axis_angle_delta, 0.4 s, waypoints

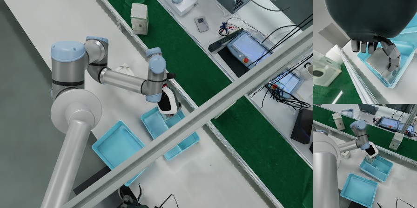R -25 -11 135, 31 95 3, -95 30 7, 96, tips 39 54 200, 47 167 207, 32 113 125, 3 132 142, -23 143 118. L 407 268 170, 17 3 -98, -2 -100 -4, 77, tips -26 70 201, -32 161 208, -19 114 125, -3 124 104, 16 127 84. Camera 152 3 1516, 14 23 -96, 86 -51 0

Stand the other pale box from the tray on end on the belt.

left position: 0.0 0.0 9.8; rotation: -0.33 -0.83 -0.46 0.2; gripper: 5.5
